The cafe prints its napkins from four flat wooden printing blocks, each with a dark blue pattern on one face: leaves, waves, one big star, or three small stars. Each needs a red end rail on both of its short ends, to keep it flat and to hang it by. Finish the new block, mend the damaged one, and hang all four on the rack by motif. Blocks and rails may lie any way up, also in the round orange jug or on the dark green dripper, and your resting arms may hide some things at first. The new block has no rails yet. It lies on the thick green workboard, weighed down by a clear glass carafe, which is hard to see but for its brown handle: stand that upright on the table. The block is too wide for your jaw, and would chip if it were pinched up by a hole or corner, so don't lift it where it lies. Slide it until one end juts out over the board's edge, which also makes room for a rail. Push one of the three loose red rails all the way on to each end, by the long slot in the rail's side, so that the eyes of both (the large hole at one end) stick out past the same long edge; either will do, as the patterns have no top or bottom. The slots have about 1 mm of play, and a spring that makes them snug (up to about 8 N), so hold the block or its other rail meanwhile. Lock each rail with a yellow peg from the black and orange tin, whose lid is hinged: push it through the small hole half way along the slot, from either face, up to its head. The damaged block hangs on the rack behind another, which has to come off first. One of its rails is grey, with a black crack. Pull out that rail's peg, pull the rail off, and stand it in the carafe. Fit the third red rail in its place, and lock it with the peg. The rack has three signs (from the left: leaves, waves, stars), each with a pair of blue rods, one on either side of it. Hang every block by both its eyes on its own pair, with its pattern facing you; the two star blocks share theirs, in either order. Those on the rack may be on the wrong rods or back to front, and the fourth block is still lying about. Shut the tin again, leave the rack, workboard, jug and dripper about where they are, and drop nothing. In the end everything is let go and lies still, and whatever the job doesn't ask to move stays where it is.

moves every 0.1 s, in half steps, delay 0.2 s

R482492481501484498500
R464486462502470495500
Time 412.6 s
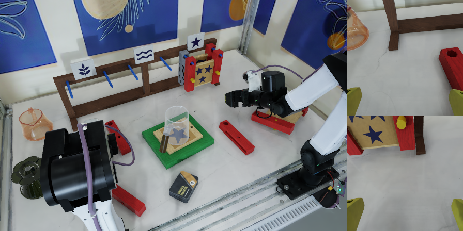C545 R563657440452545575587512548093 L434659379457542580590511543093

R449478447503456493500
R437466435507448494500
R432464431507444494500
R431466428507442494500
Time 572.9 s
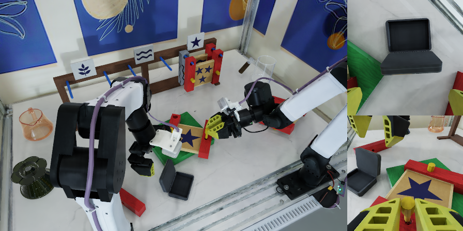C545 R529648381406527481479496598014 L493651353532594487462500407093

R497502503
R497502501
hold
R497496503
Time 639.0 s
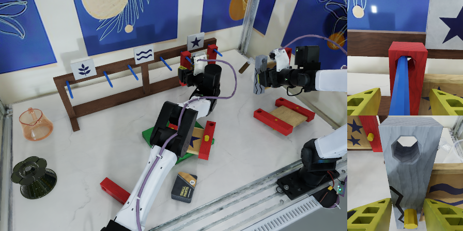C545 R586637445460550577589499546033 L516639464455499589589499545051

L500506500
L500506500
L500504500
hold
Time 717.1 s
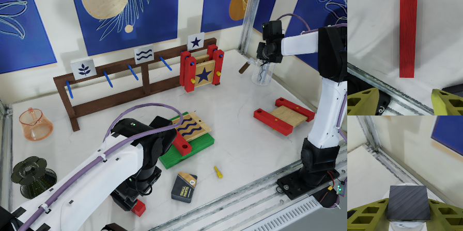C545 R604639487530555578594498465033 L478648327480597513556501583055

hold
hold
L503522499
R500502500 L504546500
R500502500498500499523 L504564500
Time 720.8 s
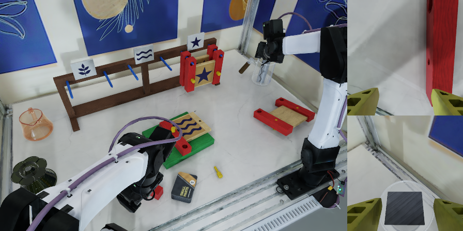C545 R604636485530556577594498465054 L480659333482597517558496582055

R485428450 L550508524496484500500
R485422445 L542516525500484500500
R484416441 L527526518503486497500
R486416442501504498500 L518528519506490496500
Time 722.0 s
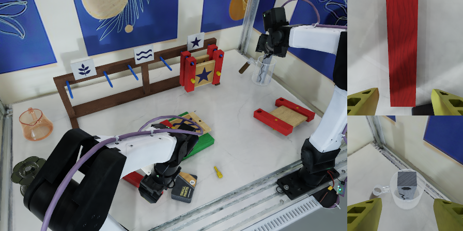C545 R599624473530558576594497465054 L491666341480597513554500584055

R502466495 L491526496
R503484497 L493524495
L493518495
R498510499 L496512494
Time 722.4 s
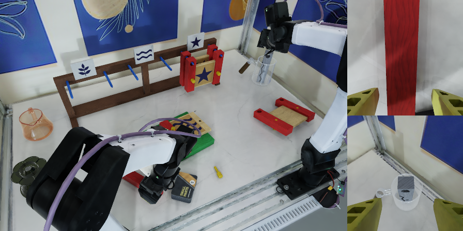C545 R599617472531555578593499464054 L490669341480597513553499585055

R498508499 L496510494
R497506501 L495508491
R497506501 L496510489
R497506501 L494508489
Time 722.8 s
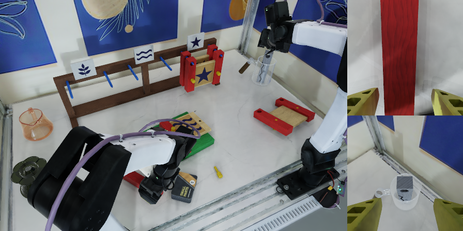C545 R599617471531555578593498464054 L490669342481597514553498585055

R499506502 L495508491
R499506502 L498504495
R499506502
R499506502
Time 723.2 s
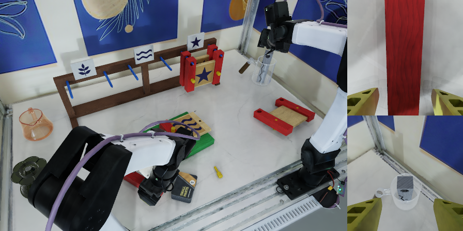C545 R599617471531555578593498464054 L489670341480597513553500585055

R499506502
R499506502
R499506502
R499506502
R499506502
R500504500
R500504500
R500504500
R500504500
R499504502
R500504500
R500504500
R500504500
R500504500
R499504502
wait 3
L500500500500500500460
L500500500500500500460
L500500500500500500465
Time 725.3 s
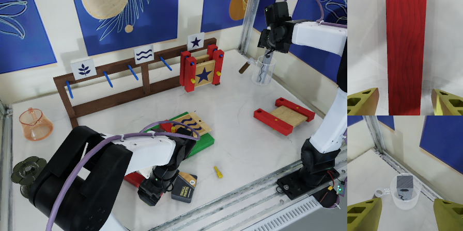C545 R599618471531555577593498464054 L489670341480597513553500585046

L500500500500500500474
L500500500500500500474
L500500500500500500474
hold
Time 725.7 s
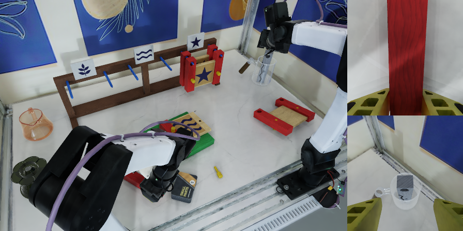C545 R599618471531555577593498464054 L489670340480597512553500585028

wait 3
R479496489499486493500 L502480501
R458492477496472485500 L501462503
R441490465496458479500 L500444509501504498490
R433474458500452476500 L503430519504506495490
R442458457505452478500 L506416536506518492490
R448448464509456480500 L505410544505528489490
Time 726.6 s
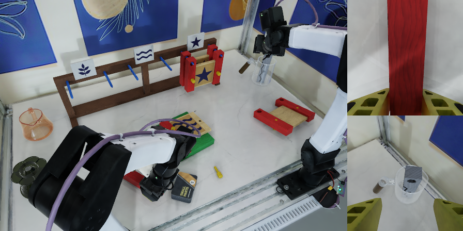C545 R593622468526557578596489476054 L489668341479597511553502585028

R456454470507462484500 L507416544503532488490
R454462467506458481500 L513420545503540484490
R450468460507454479500 L519424547504548482490
R446468454508450477500 L528428550503554477490
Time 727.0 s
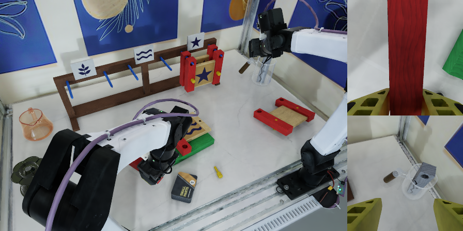C545 R585620463515556582598478496054 L489657348484597515560497580028

R442462453510446478500 L535432550504558476490
R443460455511446479500 L540442548504560476490
R444464454513446480500 L541450546501562477490
R442468453513444480500 L542458544500562476490
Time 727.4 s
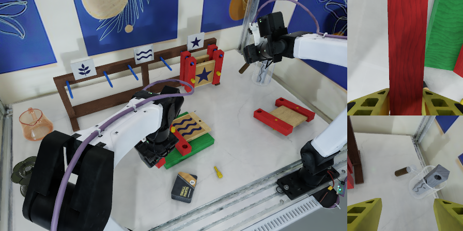C545 R578620457503555583593467519054 L491648355496598519575490566028

R440472452513444480500 L541458546501562477490
R440470452515444480500 L537458545502562475490
R438472451517444481500 L537458545503562473490
R439472449517444481500 L533462545504560471490
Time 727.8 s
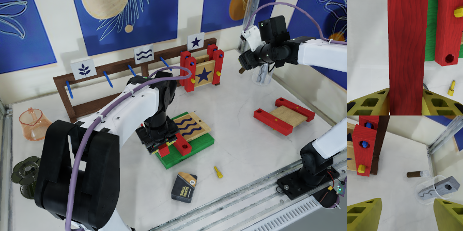C545 R570620450488554583580456540054 L495644362509598516588485546028

R439472449516442483500 L532466542505560469490
R438472447518442484500 L531470540506560467490
R440474443518442484500 L532472536507560464490
R439478440520442485500 L536476533511558461490
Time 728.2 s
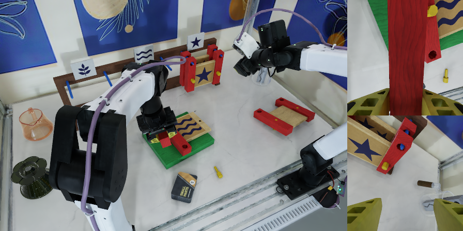C545 R562621444473554580562446557054 L497641368522597510594476524028

R440476439520442485500 L537478529514558458490
R442478438521442487500 L543480526520556459490
R440478437521442487500 L546480525524554456490
R442480433523442488500 L551478522530550456490
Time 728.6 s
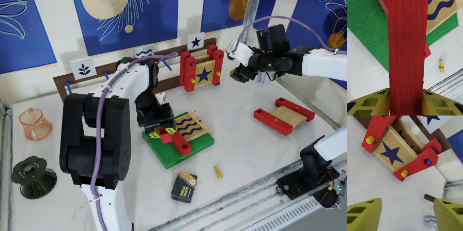C545 R554622436458554573539438568054 L498642372536593502593464501028

R443480431523442488500 L552480525533548454490
R445480430522442490500 L542480523529536463490
R446480428523442493500 L533482519522524470490
R447482427523442493500 L525482518516514479490
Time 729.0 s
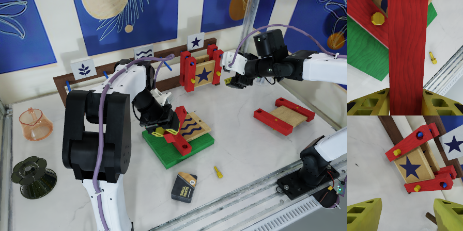C545 R547624427445554563514431571054 L503642372549587499585451480028

R449484423523442493500 L521482518512510481490
R449484423524442495500 L519484517512508483490
R449486421524440495500 L519484517512506483490
R450490419523440497500 L515484515509504484490
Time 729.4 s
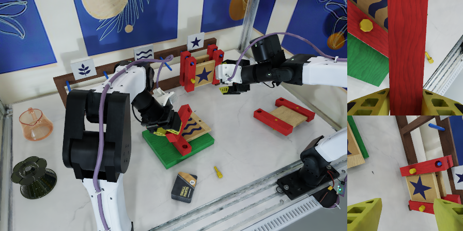C545 R540626418434555551490426566054 L504642373553585500581449473028

R451490417523440497500 L513488510507504488490
R452494416522440499500 L508492506503502493490
R453500414522440499500 L505496502
R456504415522444499500
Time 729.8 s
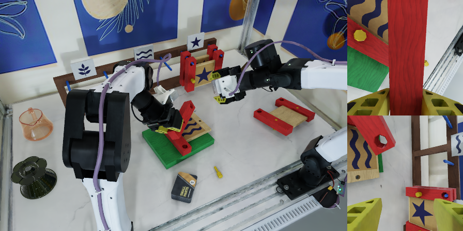C545 R533628407425555537469422554054 L506641374558581502578445469028

R460506421518450499500
R465508435515456500500
R478502455510470502500
R483502460507474503500
